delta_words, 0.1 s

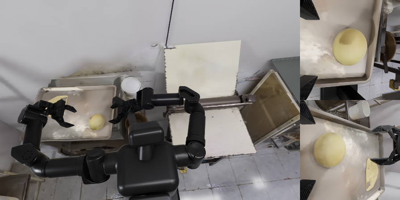R -310 1049 524, -81 58 -1, -1 1 100, 103. L -543 1061 502, 53 85 4, 9 -1 -100, 103. Camera 1286, -2 85 53, 100 2 0

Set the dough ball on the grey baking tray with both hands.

R right 1 down 1 away 3 tipaway 0 open 1 L up 1 away 2 tipaway 0 open 1
